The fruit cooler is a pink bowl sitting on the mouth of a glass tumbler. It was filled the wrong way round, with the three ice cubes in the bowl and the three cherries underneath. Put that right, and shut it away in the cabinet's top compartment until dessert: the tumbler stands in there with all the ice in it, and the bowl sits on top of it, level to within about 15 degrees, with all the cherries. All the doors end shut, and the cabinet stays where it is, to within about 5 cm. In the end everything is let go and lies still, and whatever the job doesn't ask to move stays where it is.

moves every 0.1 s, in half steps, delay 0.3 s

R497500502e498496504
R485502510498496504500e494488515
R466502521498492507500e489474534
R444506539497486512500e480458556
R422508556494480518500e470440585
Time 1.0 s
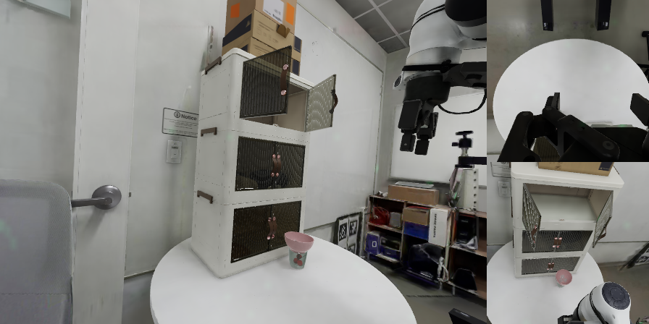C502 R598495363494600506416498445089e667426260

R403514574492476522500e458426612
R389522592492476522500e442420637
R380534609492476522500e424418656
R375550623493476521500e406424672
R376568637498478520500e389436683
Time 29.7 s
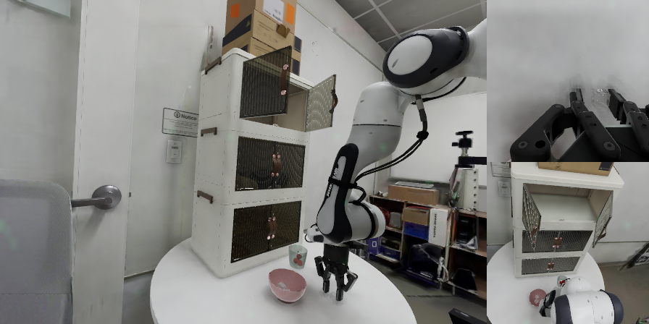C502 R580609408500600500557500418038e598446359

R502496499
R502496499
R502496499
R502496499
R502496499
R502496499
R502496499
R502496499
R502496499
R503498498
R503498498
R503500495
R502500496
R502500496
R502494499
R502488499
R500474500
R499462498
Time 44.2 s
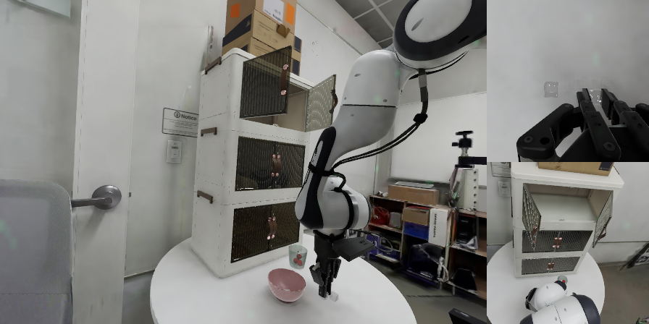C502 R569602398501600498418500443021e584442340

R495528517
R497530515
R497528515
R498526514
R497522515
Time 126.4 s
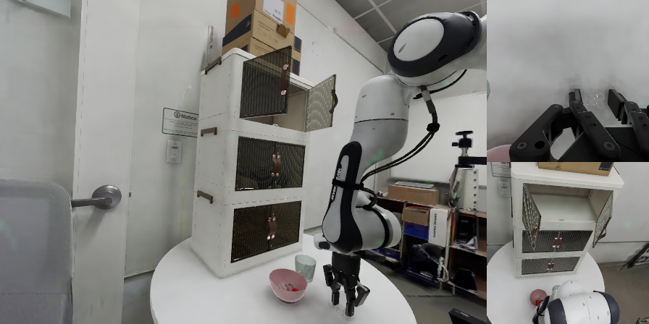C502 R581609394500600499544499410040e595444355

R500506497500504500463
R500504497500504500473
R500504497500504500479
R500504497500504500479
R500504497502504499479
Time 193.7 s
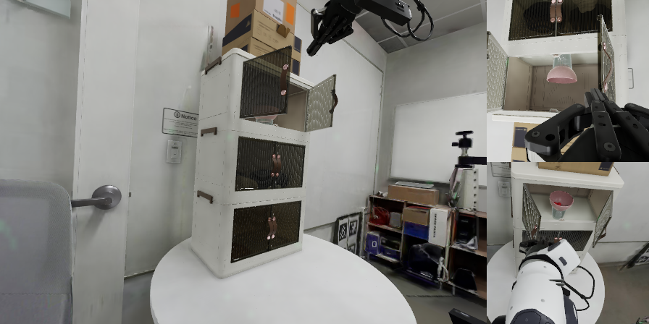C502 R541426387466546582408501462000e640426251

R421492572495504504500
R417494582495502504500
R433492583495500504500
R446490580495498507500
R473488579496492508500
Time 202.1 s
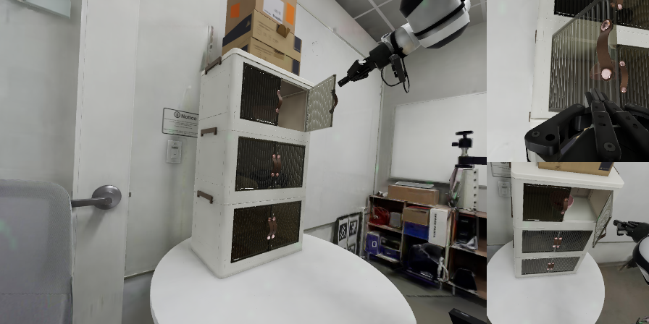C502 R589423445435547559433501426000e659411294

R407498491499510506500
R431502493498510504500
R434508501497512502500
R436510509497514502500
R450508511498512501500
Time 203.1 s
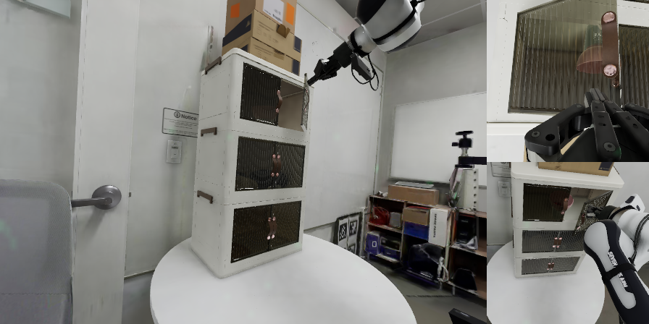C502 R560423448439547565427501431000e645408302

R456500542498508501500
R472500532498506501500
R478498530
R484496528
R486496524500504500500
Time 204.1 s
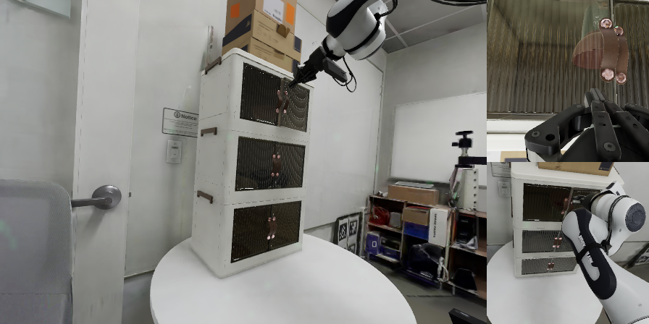C502 R545424458443547567424500436000e634409313

R495496514
R499496511
R502496509
R503498508
R503498508
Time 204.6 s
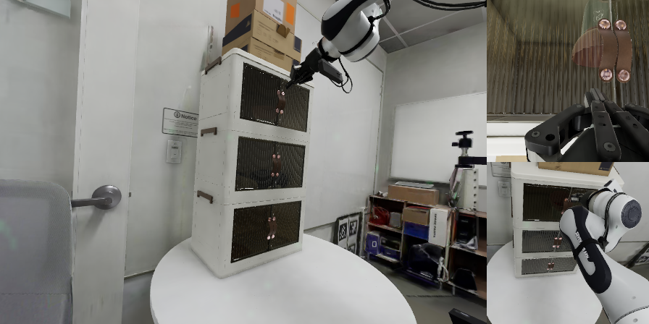C502 R543424460444547568423500436000e631409316

R503498508
R503498508
R503498508
R503498508
R503498508
R503498508
R503498508
R503498508
R503498508
R503498508
R507498502
R509498498
R519498482
R529498469
R542500444
R554506417
R550508421
R554512407
R553516405
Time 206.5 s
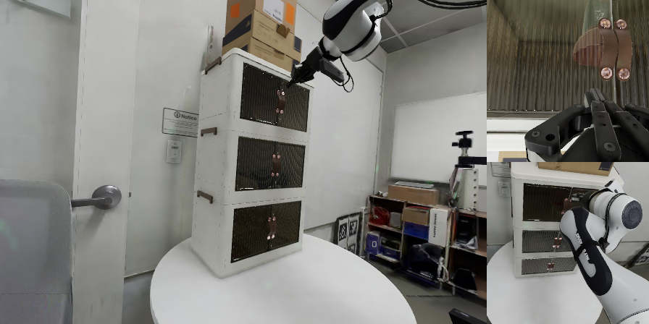C502 R544423459444546569422500437000e633409314

R553520405
R545520424
R543520431499502498540
R539520439499502498540
R537520443497502500540
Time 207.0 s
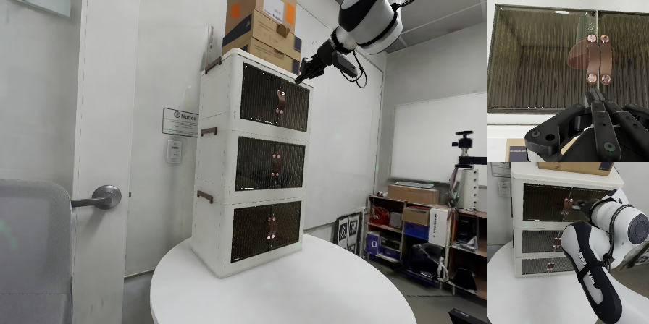C502 R550423447444546569423500437000e640408304

R533518449498502501540
R531516453498502501540
R531516458498502501540
R528516461498500501540
R527514463500500500539
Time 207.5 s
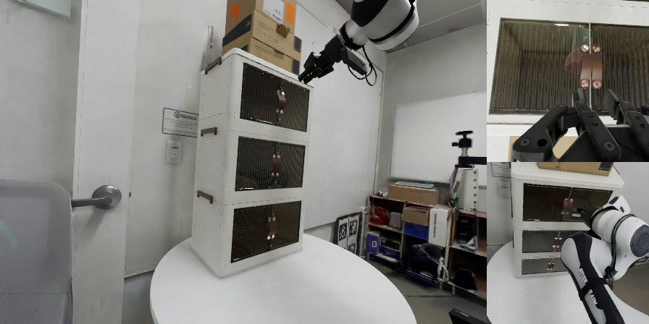C502 R553424440444547569422500437036e645408297

R526514462500500500530
R524514466500502500521
R522514470500502500512
R522514476
R520512480
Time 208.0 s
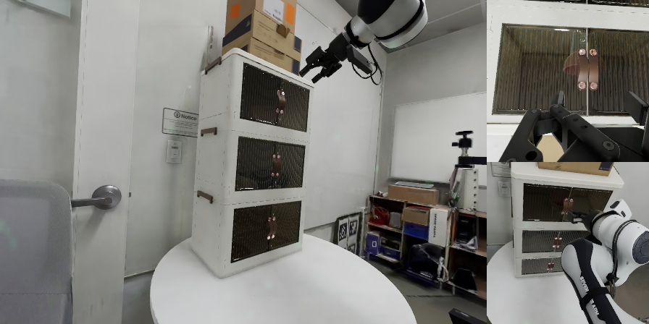C502 R555424436444547568423500437082e647409294

R519512482
R518512484
R515510483
R512506486
R507502492
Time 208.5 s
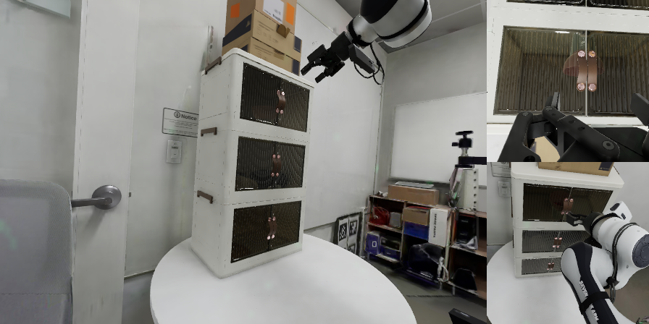C502 R556425435445547569422500437089e648409292

hold
hold
R498500504
R497500505
R497500505
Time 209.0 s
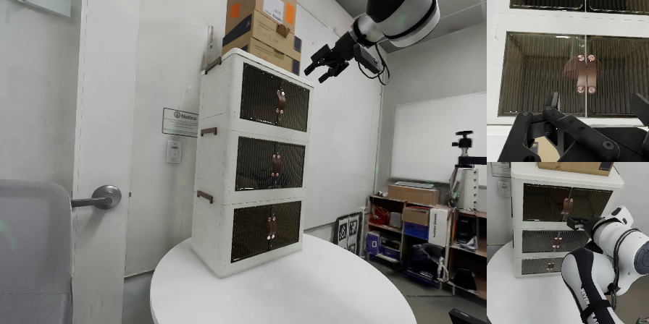C502 R558426432445547569422500437089e650410290

R497500505
R497500505
R497500505
R497500505
R498498504
R498496504
R498496504
R500496503
R498496501
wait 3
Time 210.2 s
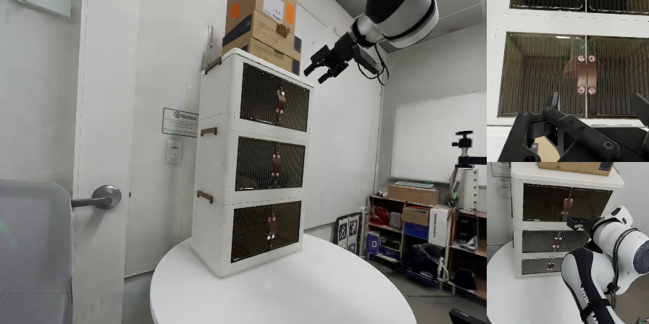C502 R558426433445547569422500437089e650410290

hold
hold
hold
hold
hold
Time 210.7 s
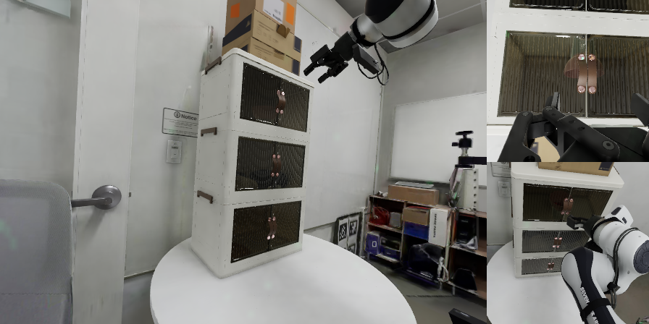C502 R557426433445547569422500437089e649410290

hold
hold
hold
hold
hold
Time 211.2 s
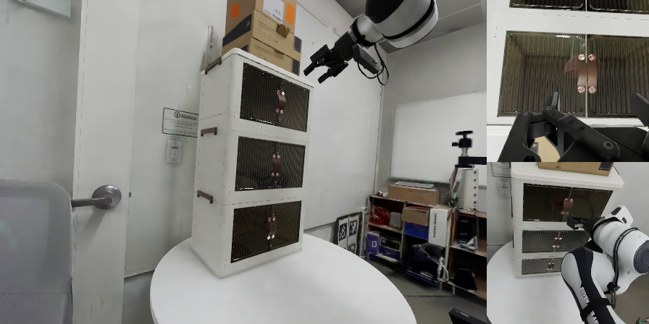C502 R557426433445547569422500438089e649410290

hold
hold
hold
hold
hold
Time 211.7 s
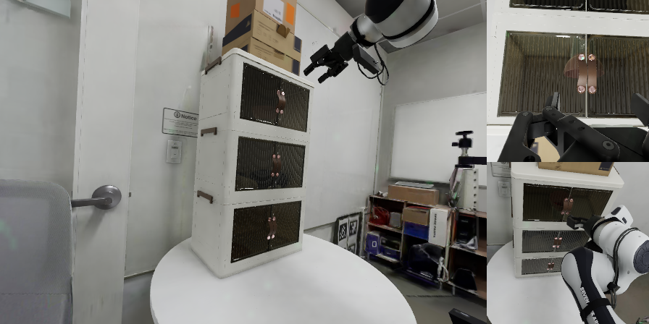C502 R557426433445547569422500438089e649410290

done
